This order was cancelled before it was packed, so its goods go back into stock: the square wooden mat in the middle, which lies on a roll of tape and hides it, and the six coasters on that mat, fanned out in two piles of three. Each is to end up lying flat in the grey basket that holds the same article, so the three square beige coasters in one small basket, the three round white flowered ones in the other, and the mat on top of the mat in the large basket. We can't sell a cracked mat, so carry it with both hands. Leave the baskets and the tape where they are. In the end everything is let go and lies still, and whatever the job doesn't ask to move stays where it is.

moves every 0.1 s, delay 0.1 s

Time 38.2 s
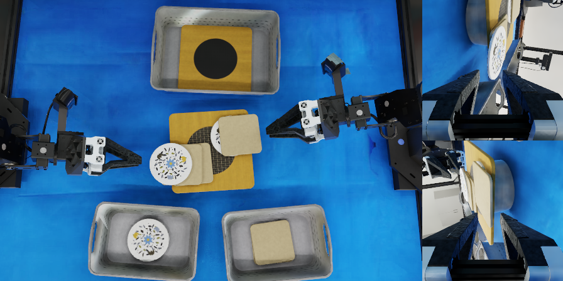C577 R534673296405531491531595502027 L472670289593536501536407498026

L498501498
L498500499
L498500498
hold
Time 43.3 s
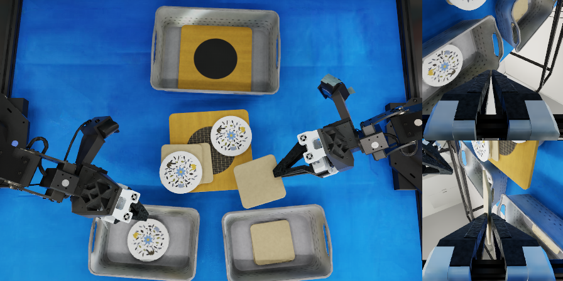C577 R534656270416547472550587497003 L484660263565573477571432483000

R516502437506491482497 L543506522508488530500
R515506440508494482497 L542506522508488530500
R512518455512501481497 L538507521509488527500
R509526468516505482497 L535508520509489524500
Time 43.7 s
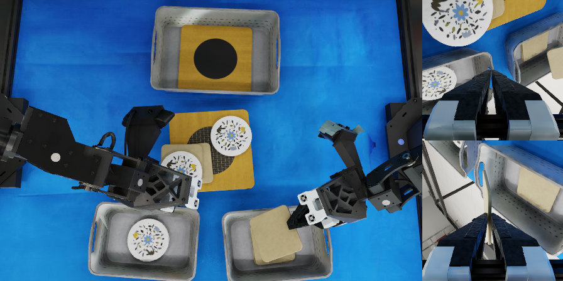C577 R539659248432567470569572507003 L499663270537593493592462490000

R504527485517508487497 L526511516507491518500
R500523496515509491497 L518515511505494513500
R498514501510507495497 L510512507502496506500
R498507502506504498497 L504509505501497502500
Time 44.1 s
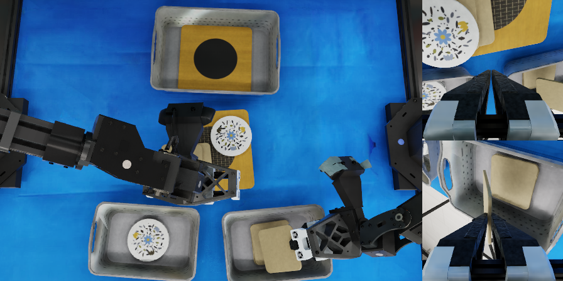C577 R540667243441580488579560512004 L506669274521598501598479495000

R498501502503502500497 L502503503
R498499502 L501500503
R498499502 L500499503
R499499502 L500498503
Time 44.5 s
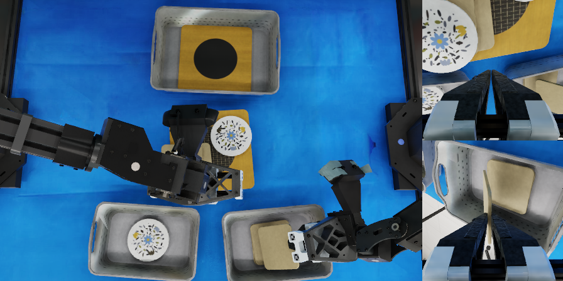C577 R540668243442581491580559513004 L507670274521598502598480495000

R498498501 L501498503
L500498503
L500499502
hold
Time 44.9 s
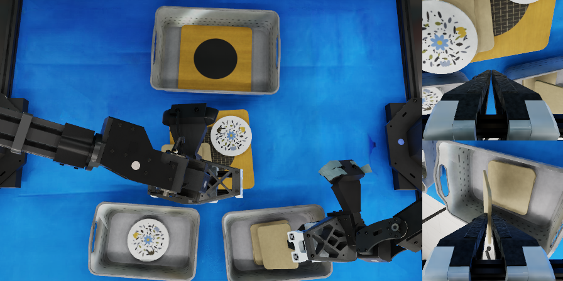C577 R539668244441580491579559513004 L507670275521598502598480496000

hold
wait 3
R500502500 L499501500
R499506501 L499503501
R500515502500501500497 L498508501500500501500
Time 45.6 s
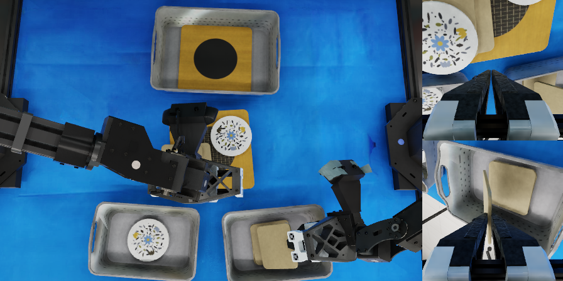C577 R539668244441580491579560512004 L507670275521598502598479496000

R500521503 L496514502
R502521505 L495517502
R503517504501500498497 L494519502
R504512505501500498524 L493515501
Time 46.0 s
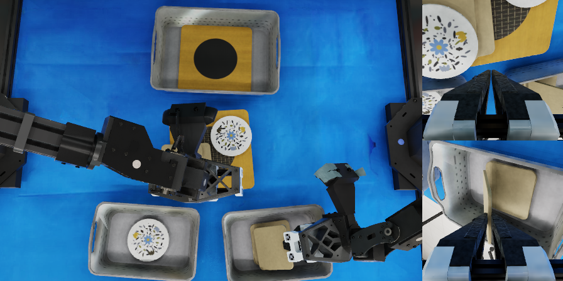C577 R538673243440580491579561511004 L507673275521598502598479497000

R503508505501500499524 L492512501
R507504507501500499517 L490509501
R511501509 L488507500501500503500
R513492510498500500500 L487504500
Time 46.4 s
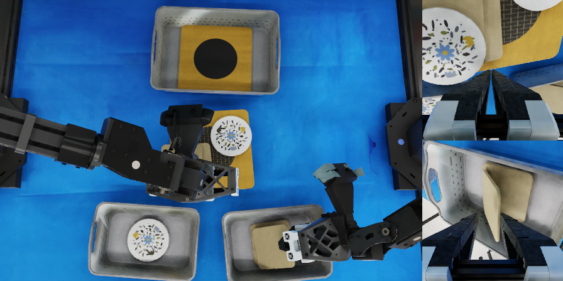C577 R539673244440580491579560511026 L504676276520598502598480497000

R513483510496498502500 L486502500
R507474517491498505500 L486500498
R500468523488499507500 L486499498
R492476540488503508500 L488499497
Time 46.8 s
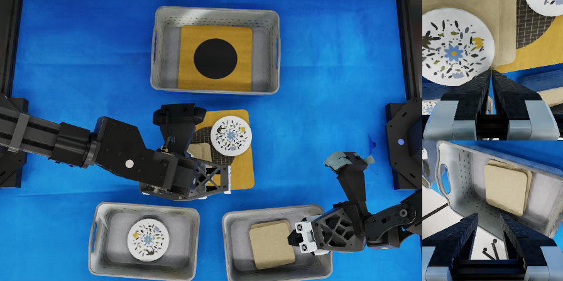C577 R541664248436574482575566507026 L501676277518598503598482498000

R487487552489506508500 L488500496
R484497563492510508500 L492499495
R482501567494513509500 L493498495
R482503568497514510530 L495490495499502499500
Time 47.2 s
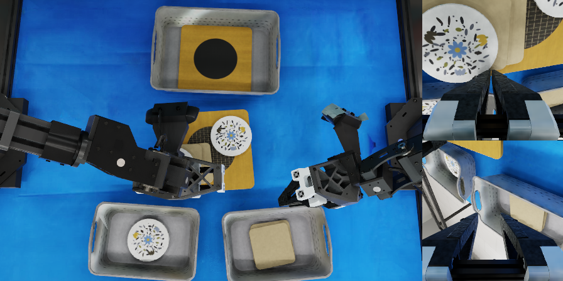C577 R535659268426564481566575493026 L499676277519598503598481498000

R483505568500514511530 L495483495
R485514561503512509517 L495477496496501492500
R487521554504512507500 L495475497494501486500
R492533537506507503500 L491481500491500478500
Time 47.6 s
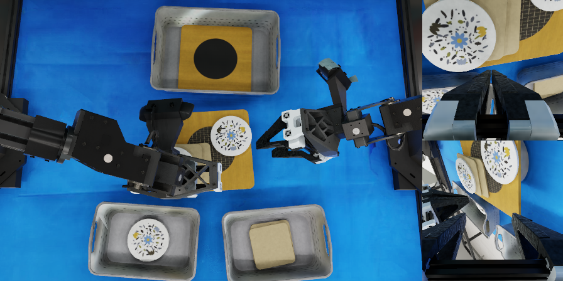C577 R528662290416554495555583489055 L498668276527596499596473499000

R497542524507504501500 L486491503490499475500
R501540511507501499500 L479498508491498473500
R504535506507500498500 L475500510492497473500
R505523503505500498500 L472501512494496473500
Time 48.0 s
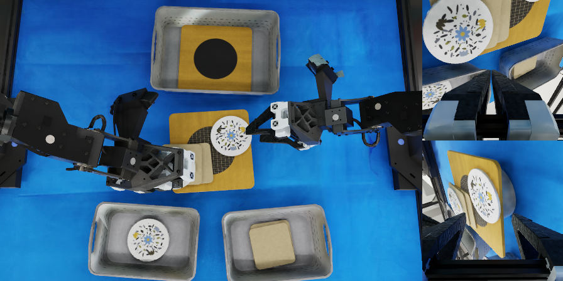C577 R526674295416554501554584496055 L492664278557581489582443506000

R506514501 L471502513495495474500
R505507500 L470502513498496475527
R506505499 L470504513500496476527
R505504499 L470506512503496478519
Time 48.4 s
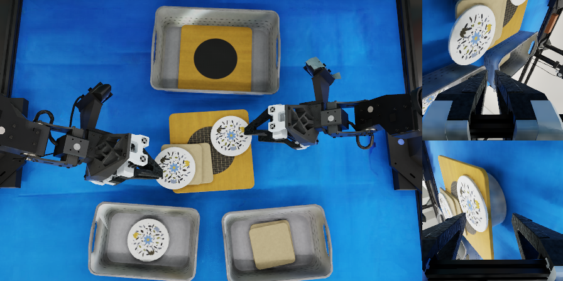C577 R526676296416554502554584497055 L482661284581558490559420514023

R506505499 L470508510505497480500
R506504499 L474518507509499485500
R504503499 L478527506512500490500
R503503499 L484531503513501494500
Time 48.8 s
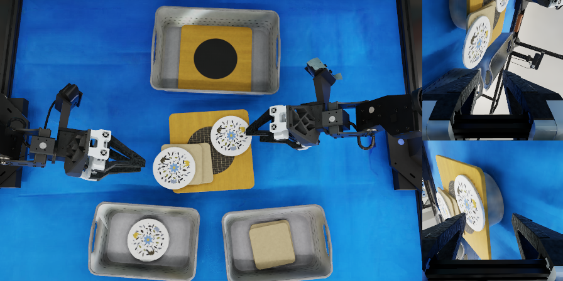C577 R527677296416555502555584497055 L474663286592539496539408510026

R502502500 L488529502513501497500
R500500500 L491522501510501500500
L492515501507501501500
L492511501504501502500
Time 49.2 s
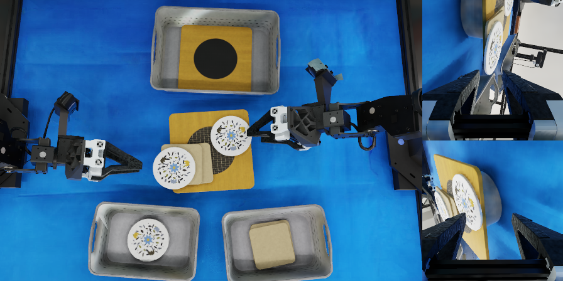C577 R528677295417555502555583497055 L472669286594534499534406501026

L493509500503501502500
L493509500503501503500
L493508500503501503500
L493508500503501503500
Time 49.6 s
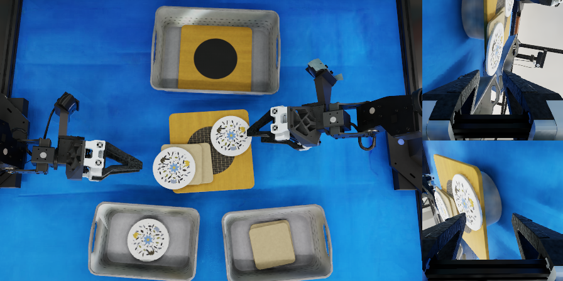C577 R528677295417555502555583497055 L472669286594534500534406501026

L493507500502501502500
L496504500
L498502501
hold
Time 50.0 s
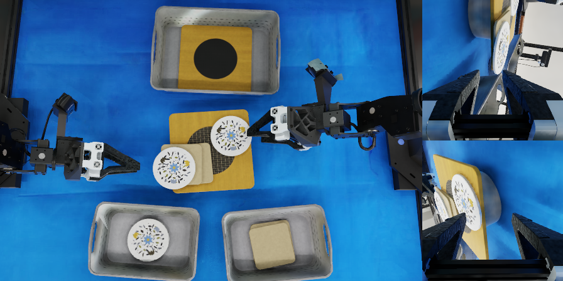C577 R528678295417555502555583497055 L471671286593536499536407499026

hold
hold
L505501500
L510501500
L521502501
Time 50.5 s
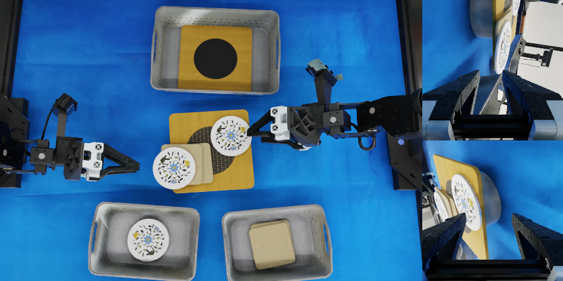C577 R528678295417555502555583497055 L471671286593536499536407498026

L531502503
L529501504
L523501503501499500500
L514497501
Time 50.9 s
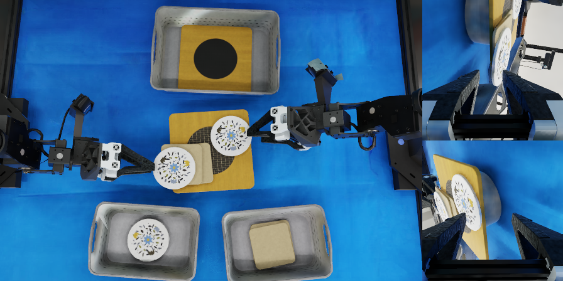C577 R528678295417555502555583497055 L479673286593537499537407498026

L508493501
L506485502500500498474
L505480502500499497474
L504481503500499498486
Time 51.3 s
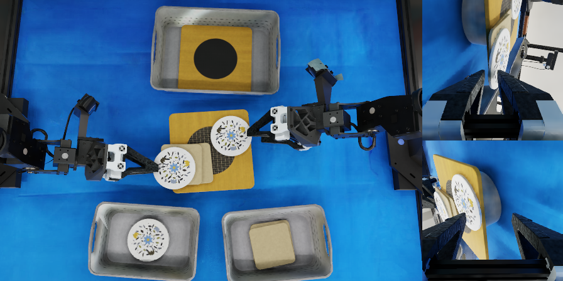C577 R528678295417555502555583497055 L480671286593538499537407497005

L503484502
L503489502
L503493502
L502491501499500498496
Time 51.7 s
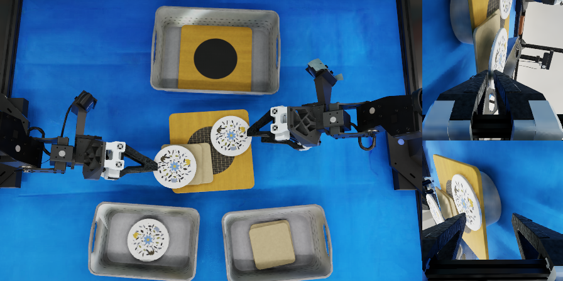C577 R528677295417555502555583497055 L480668286593538499538407497005

L502487499
L499474488497505499496
L496463477496509500496
L490464459497516505496
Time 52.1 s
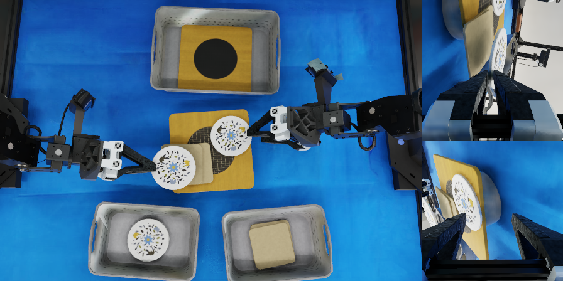C577 R528677295417555502555583497055 L480661283592538494538407498004

L487471445499522510496
L487484440504524516496
L488494440508524520496
L490508452512521524496
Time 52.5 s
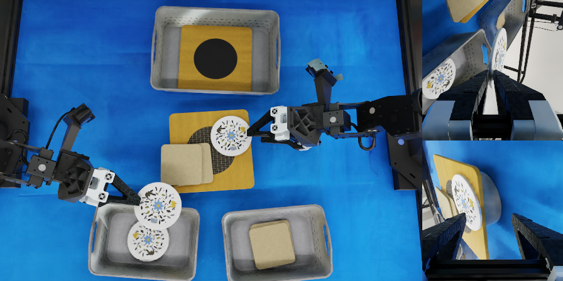C577 R528677295417555502555583497055 L475658263578556473553417482004

L493516463514517526496
L498518480513511523496
L502515490512507518496
L505506495507503510496
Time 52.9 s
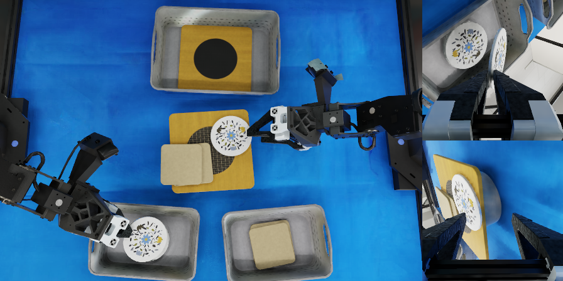C577 R528677295417555502555583497055 L473667253553581473570441460004

L506499496503501504496
L506495497
L507493497
L507493497
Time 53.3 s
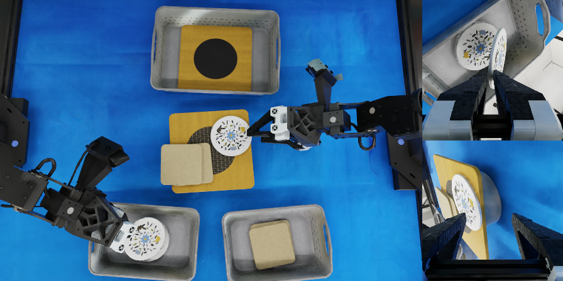C577 R528677295417555502555583497055 L473669253548584476572446457004

L507493497
L505495498
L503496499
L502498499
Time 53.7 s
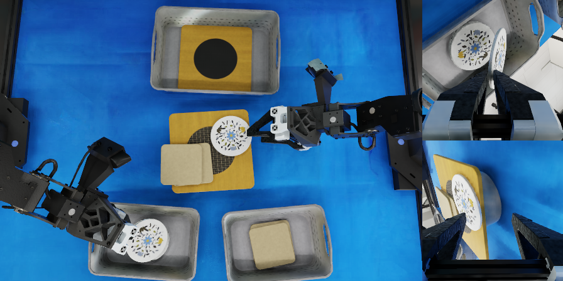C577 R528677295417555502555583497055 L474667252549583475572445457004

hold
hold
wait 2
L499504500
L498507500
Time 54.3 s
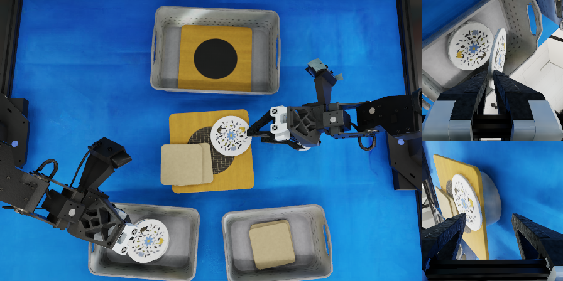C577 R528677295417555502555583497055 L475667252550583475572444458004

L496516500
L492524500
L491523501
L492518502
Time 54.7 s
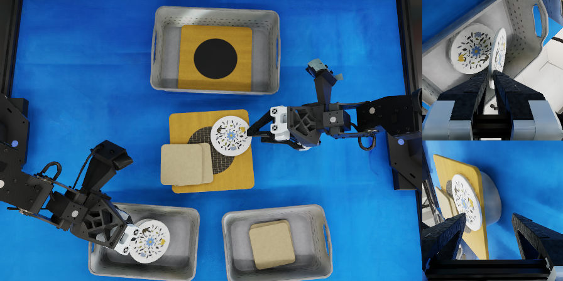C577 R528677295417555502555583497055 L474672252551582475571444458004

L494511502501500501523
L495507502501500501523
L494506502501501501517
L494506502
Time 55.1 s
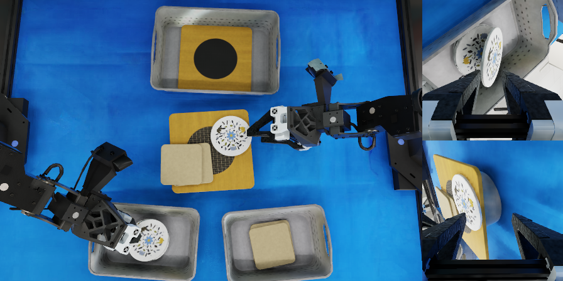C577 R528677295417555502555583497055 L474674252551582475571443459026

L495505502
L494505502
L496503502
L495499503
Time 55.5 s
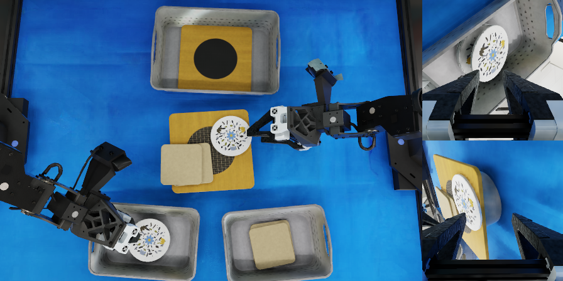C577 R528677295417555502555583497055 L473675252550583475572444458026

L493496504
L492486505497499496500
L492478505494498492500
L499466512489493484500
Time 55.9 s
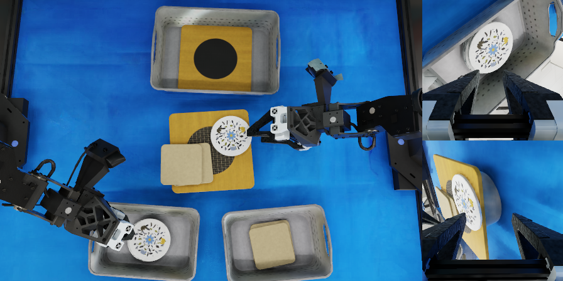C577 R528677295417555502555583497055 L470672254553581473570441460026

L505459520484489477500
L513466538484481474500
L519476553486475475500
L521491563490472479500
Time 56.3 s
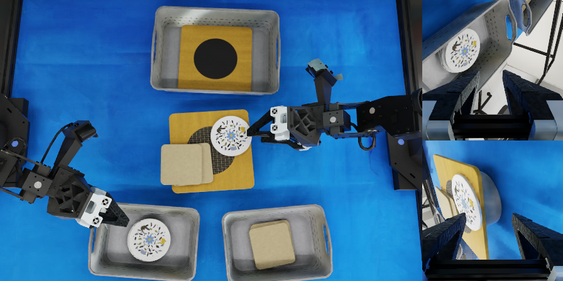C577 R528677295417555502555583497055 L472660265577557472555418484026

L520501566493471482500
L516516555498476486500
L511527543501480489500
L506531526504487493500
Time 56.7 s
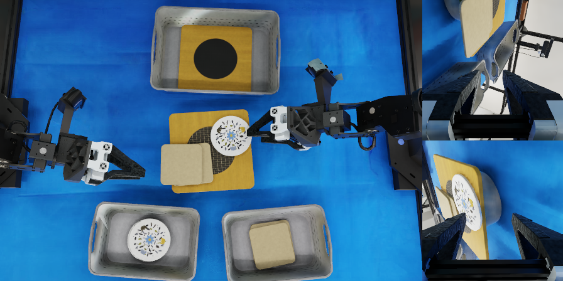C577 R528677295417555502555583497055 L476663285592540495540408502026

L502531515505492495500
L499522506504497498500
L499514502503499499500
L500506502
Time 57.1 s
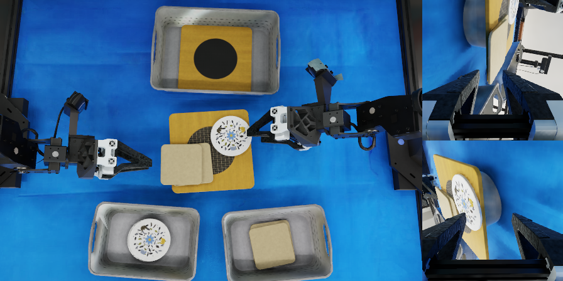C577 R528677295417555502555583497055 L476672288593536502537407500026

L500502501
hold
hold
hold
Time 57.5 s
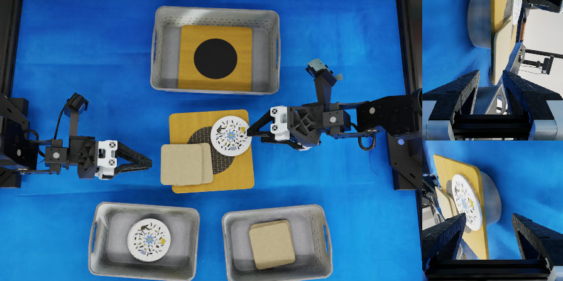C577 R528677295417555502555583497055 L476672288593537503537407499026

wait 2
L506500501
L510500501
L519502502500499499500
L526503504
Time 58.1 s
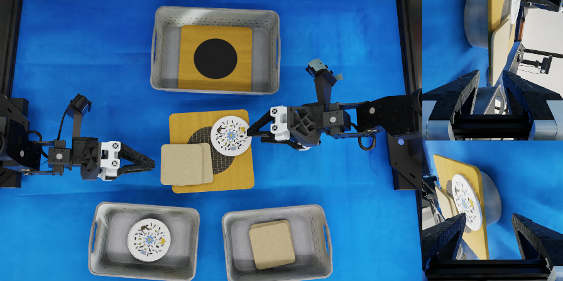C577 R528677295417555502555583497055 L479672287593535502535406500026

L524503504
L519502504
L510498503
L504495503
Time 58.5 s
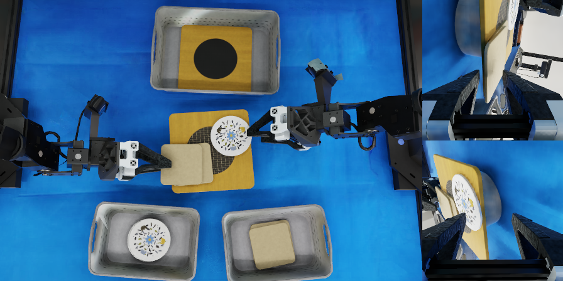C577 R528677295417555502555583497055 L486673287593535503535406500026

L501489503501499500474
L501483503500499499474
L500483502500499499486
L499489503
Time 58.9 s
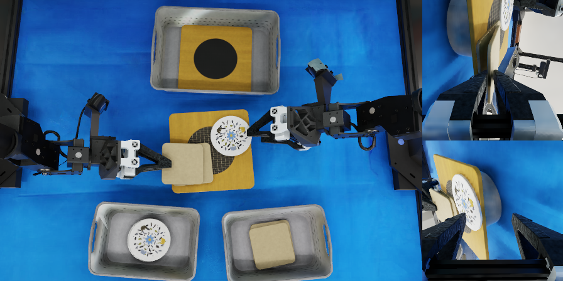C577 R528677295417555502555583497055 L486669288594535504535406500004

L499493502
L498495502
L499493501499501499497
L501489499498501499497
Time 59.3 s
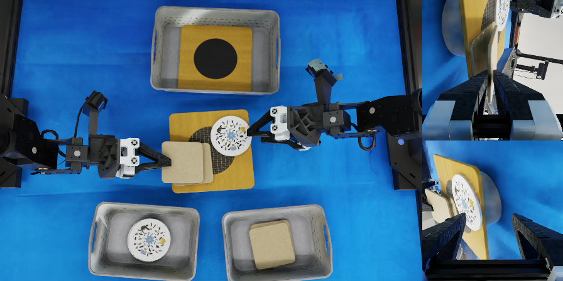C577 R528677295417555502555583497055 L486668288593535503535406500004

L511474489493504498497
L520460479488506498497
L536456463487510501497
L547460453488513506497
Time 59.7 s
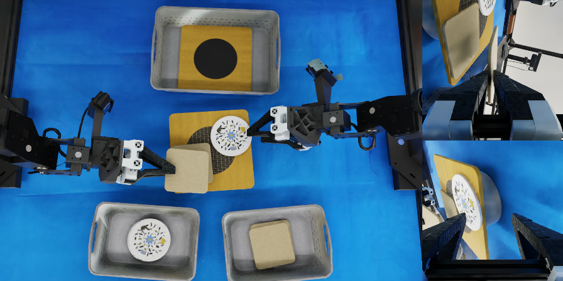C577 R528677295417555502555583497055 L491661282593536495536407507004

L553474445492514512497
L556483440496514515497
L556493444501510517497
L556496452504507517497
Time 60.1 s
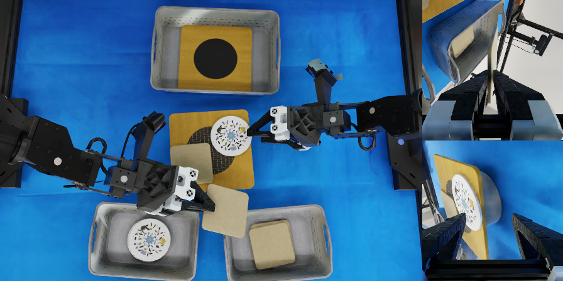C577 R528677295417555502555583497055 L510655264584549478552415510004

L551497467505502516497
L535496484505499510497
L537496494509496510497
L535504497513494512497
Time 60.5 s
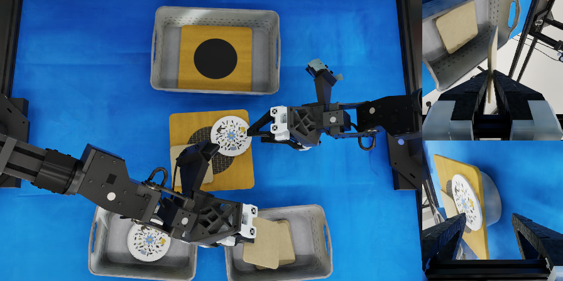C577 R528677295417555502555583497055 L527659253572567481569428505003

L531513499515491516497
L518515500514491514497
L510513501513491511497
L506502501508494505497
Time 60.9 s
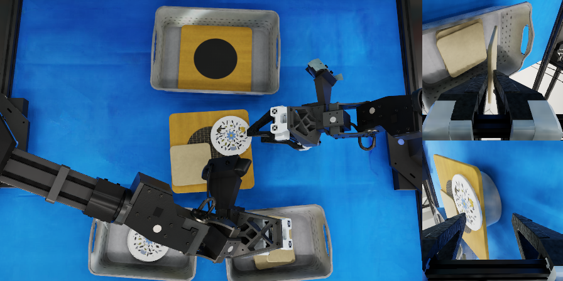C577 R528677295417555502555583497055 L534668253557582501582443502004

L504495501505497502497
L505488501
L505486502
L505486501500499497497
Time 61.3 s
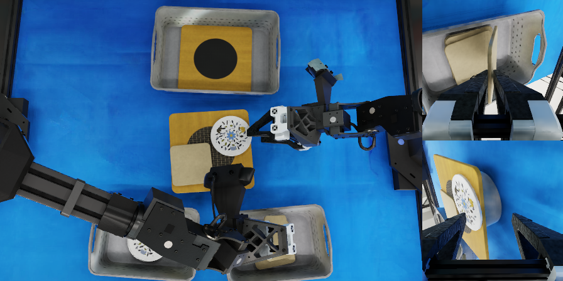C577 R528677295417555502555583497055 L534670253554584505584446502004

L504486501500499497497
L504486501
L503488500
L502489500
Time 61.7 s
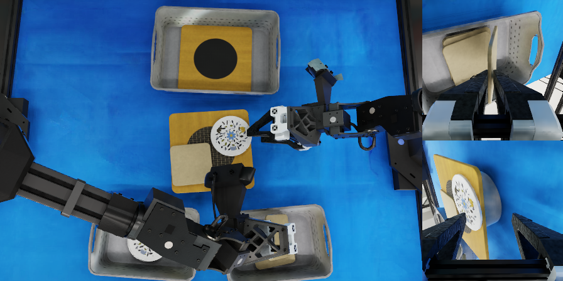C577 R528677295417555502555583497055 L535669253555583506583445502004

L502490500
L501491499
L501492499
L501495499
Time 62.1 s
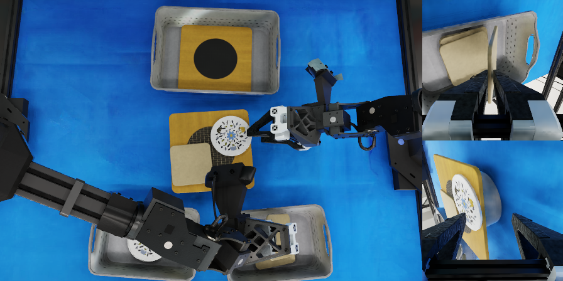C577 R528677295417555502555583497055 L535667253556583506583444502004

L500498499
hold
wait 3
L499505499
L499508498
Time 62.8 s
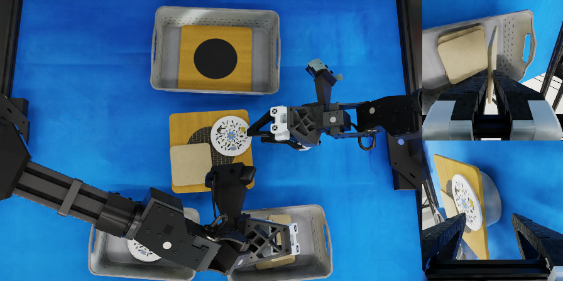C577 R528677295417555502555583497055 L535667253556582506582443503004

L498518495
L497529494
L495533495502501502497
L494534497503501503497
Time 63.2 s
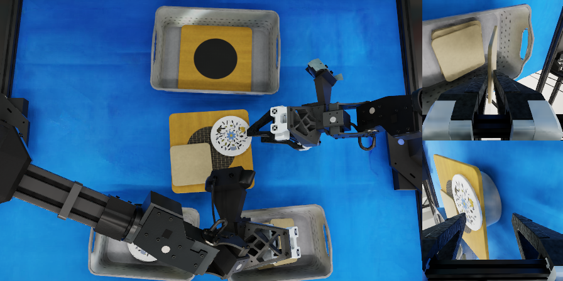C577 R528677295417555502555583497055 L536669251559581505581441504004

L495527499503501504524
L495522502502500504524
L496518502502500503517
L496517503501500503500
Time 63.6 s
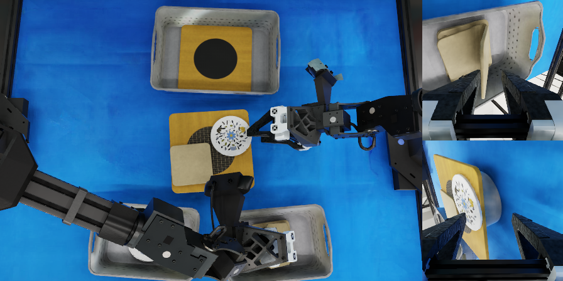C577 R528677295417555502555583497055 L535671250559581506581441503026

L496517503501500503500
L496518503501500504500
L497514503501500503500
L494507504
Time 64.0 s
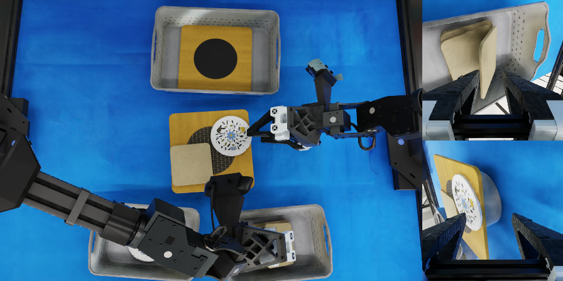C577 R528677295417555502555583497055 L535674250557582506582443503026

L491500504
L490489504499501499500
L491474504496502496500
L489458501491505492500
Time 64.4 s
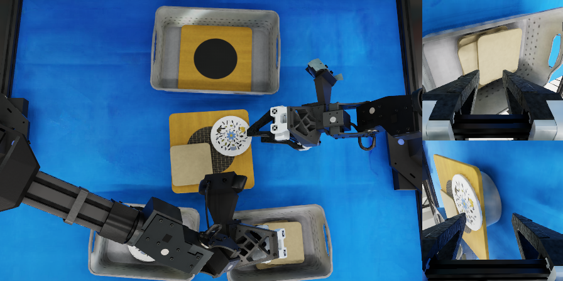C577 R528677295417555502555583497055 L531675251556583505583444501026

L486451500487508490500
L474459505486508490500
L464470512486507491500
L455482525488504491500
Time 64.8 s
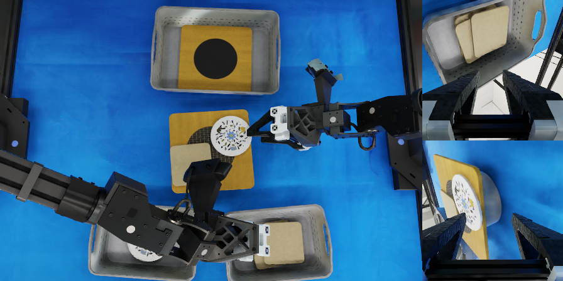C577 R528677295417555502555583497055 L522664251562577486578437500026

L451489535489500491500
L450493551492494490529
L450495561494489489529
L451499565498486488518
